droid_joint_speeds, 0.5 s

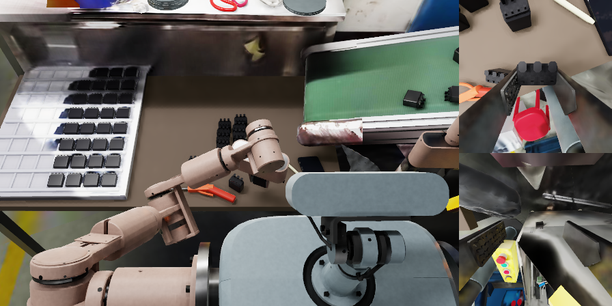R joints -53 65 90 -104 30 139 10, 425 -422 110, 1 -2 -100, -3 -100 2, 82. L joints -129 -107 156 -89 -23 110 -53, 434 48 82, 19 -8 -98, -39 -92 0, 42. Camera -140 137 1041, 57 0 -82, 0 -100 0

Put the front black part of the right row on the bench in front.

[0.00, 0.00, 0.00, 0.00, 0.00, 0.00, 0.00, 0.00, 0.13, -0.02, 0.00, 0.06, 0.15, -0.07, 0.00, 0.54]
